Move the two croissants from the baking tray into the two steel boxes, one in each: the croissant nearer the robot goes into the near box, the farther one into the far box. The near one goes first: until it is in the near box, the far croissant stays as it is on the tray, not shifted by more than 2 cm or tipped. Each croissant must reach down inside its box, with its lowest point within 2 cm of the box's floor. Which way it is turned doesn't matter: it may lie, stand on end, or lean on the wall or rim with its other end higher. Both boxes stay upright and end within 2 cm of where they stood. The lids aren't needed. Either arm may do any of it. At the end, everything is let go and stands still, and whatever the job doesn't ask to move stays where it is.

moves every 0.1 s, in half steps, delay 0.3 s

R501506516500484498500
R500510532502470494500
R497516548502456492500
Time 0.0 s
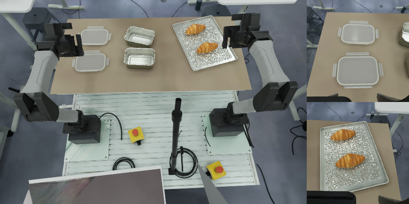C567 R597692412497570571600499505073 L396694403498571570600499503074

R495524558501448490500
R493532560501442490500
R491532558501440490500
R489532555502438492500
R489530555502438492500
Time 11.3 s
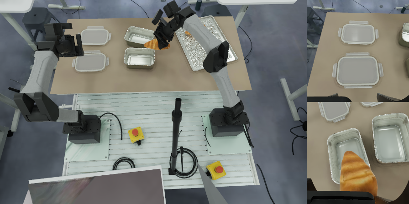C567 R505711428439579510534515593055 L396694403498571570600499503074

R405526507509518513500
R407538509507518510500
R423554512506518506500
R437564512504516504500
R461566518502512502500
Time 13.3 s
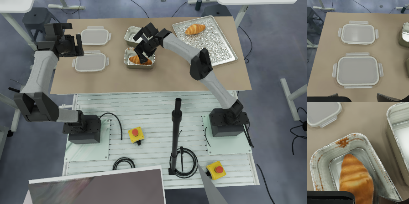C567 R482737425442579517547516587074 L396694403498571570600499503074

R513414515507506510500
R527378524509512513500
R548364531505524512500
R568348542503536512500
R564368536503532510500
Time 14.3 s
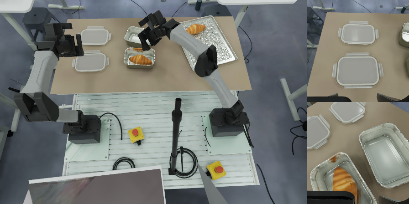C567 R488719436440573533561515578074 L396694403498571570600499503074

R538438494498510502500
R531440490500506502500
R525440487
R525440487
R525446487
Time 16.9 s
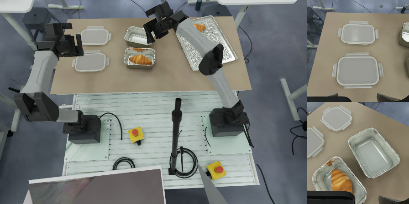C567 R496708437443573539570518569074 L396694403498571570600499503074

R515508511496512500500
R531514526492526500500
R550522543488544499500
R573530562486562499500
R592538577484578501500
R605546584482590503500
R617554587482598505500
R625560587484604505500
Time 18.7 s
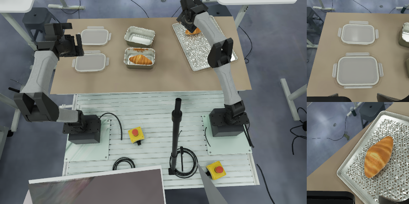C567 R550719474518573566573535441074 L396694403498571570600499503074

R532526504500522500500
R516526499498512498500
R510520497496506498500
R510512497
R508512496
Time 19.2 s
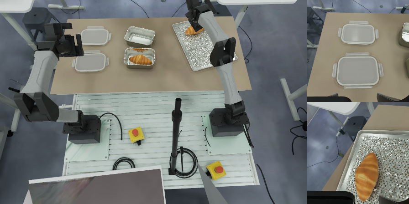C567 R562719479534569564553542426074 L396694403498571570600499503074

R508512496
R506512496
R506510498
R506510498
R504510498
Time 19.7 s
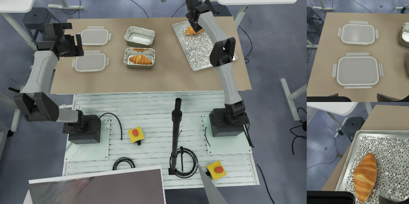C567 R562720478535569563552542425074 L396694403498571570600499503074

R504504498
hold
hold
hold
hold
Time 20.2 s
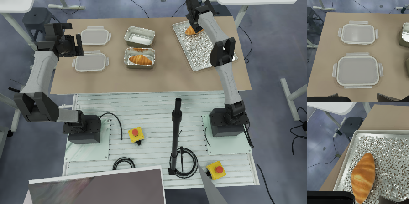C567 R563721478536570562551541425074 L396694403498571570600499503074

R498524508500502502500
R495548516500502504500
R496570526502502506500
R494586536504502508500
R497582544506502508500
R499566552510500509500
R505538552513498511500
R509508555517496511500
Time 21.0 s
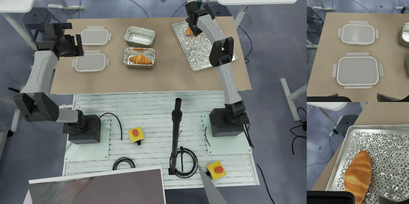C567 R565731479537572559550538422074 L396694403498571570600499503074

R515498547516496509500
R518506537510496507500
R504510526506494504500
R489510517504492504500
R483508513502492504500
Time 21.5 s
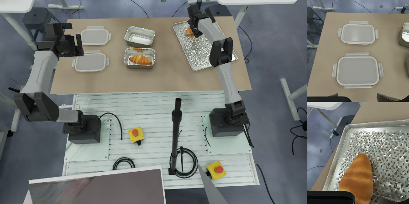C567 R569738485537570561547542422074 L396694403498571570600499503074

R481504513504492504500
R481504513504492504500
R481504511502492504500
R483504509502492504500
R485504509502494504500
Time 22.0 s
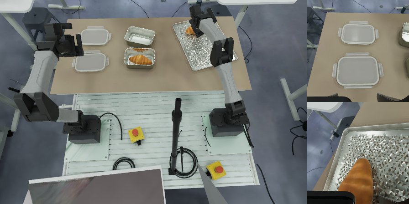C567 R571739487537570561546543423074 L396694403498571570600499503074

R490504503502496502495
R492502504502498502495
R494502502500500502493
R500502496498500500493
R504500496498502498495
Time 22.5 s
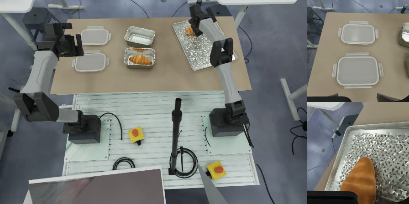C567 R570739488535569563548545425069 L396694403498571570600499503074

R504496494498502498493
R494470492500500498495
R486444491504498498493
R463418486506484492493
R435396480509468488495
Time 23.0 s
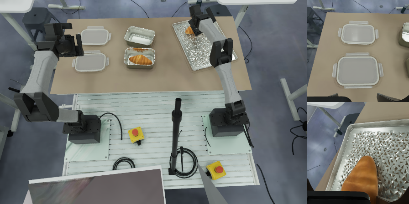C567 R569740489534569564548546425058 L396694403498571570600499503074

R413380477513456485495
R397366478519450485507
R422374493523464491500
R432370502528466494500
R438372504528464494500
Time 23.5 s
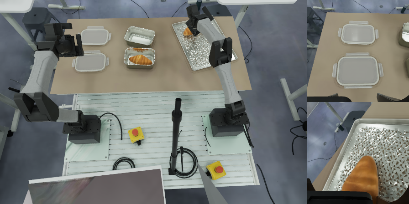C567 R560737484528570566563538433057 L396694403498571570600499503074

R434370498529460492500
R424360500531458492500
R438370500528468498500
R430368496530466498500
R430368494528464496500
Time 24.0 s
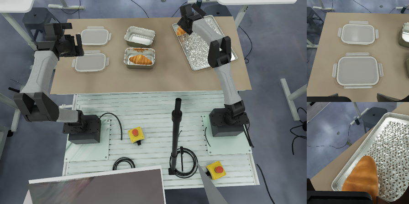C567 R549730482517565574578537449057 L396694403498571570600499503074

R440372493526466496500
R446372495526470498500
R464376500526480502500
R478376505526488506500
R490378507526494507500
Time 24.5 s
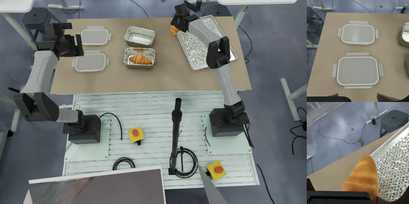C567 R535724480503561579590534471057 L396694403498571570600499503074

R494380508523496509500
R494386508521498509500
R496392506520498509500
R496400506520500507500
R496414506518500507500
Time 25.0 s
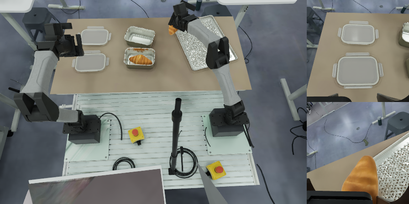C567 R533721480499559581591534477057 L396694403498571570600499503074

R496438506514500505500
R498470504506500502500
hold
R500522496
R500530494492500496500
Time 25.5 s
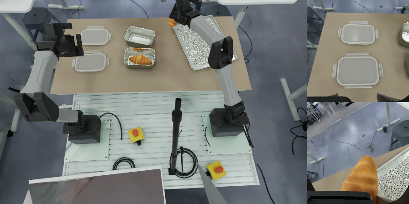C567 R533707481496551586590540481057 L396694403498571570600499503074

R500530494492500496500
R500530494492500498500
R502530496494500498500
R502530496494500498500
R504528496494500498500
R504528496494500498500
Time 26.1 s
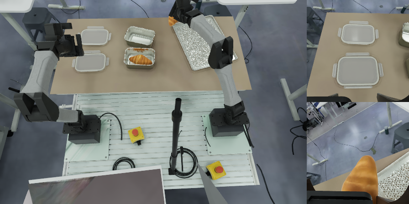C567 R532705481495549587589541482057 L396694403498571570600499503074

R502526496494500498500
R502518498
R502512500
R502510500
R502510500
R502510500
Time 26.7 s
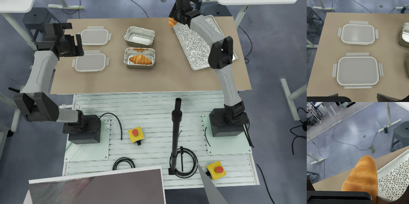C567 R532707481496551586590540481057 L396694403498571570600499503074

R502510500
R502510500
R502510500
R502508500
R500508500
R500504500
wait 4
R476496497504488496500
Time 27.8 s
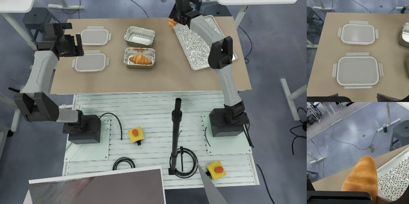C567 R532708481496551586590539481057 L396694403498571570600499503074

R452496491509474490500
R431494488513462487500
R409484487519452487500
R399470488525448489500
R398464492527446490500
R404468494527446490500
R406472497527448490500
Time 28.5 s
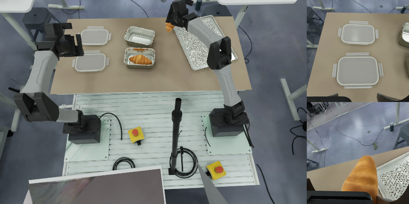C567 R523712477484552584595532499057 L396694403498571570600499503074

R406468497527448490500
R402458498529446492500
R400446496532446496500
R402444490532446496500
R407452489534446496500
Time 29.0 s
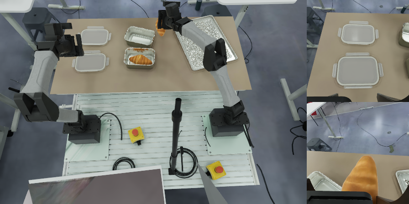C567 R509716474465550579594523527057 L396694403498571570600499503074

R407460489536446496500
R411472487536448498500
R412478489540450500500
R424492492536454500500
R436502496534460502500
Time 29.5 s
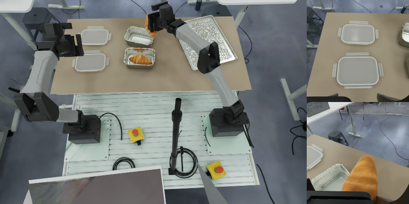C567 R494716471444544570581513557057 L396694403498571570600499503074

R456512501526472502500
R470516506520482503500
R477516509514488503500
R482520507510492503500
R484516507508494502500
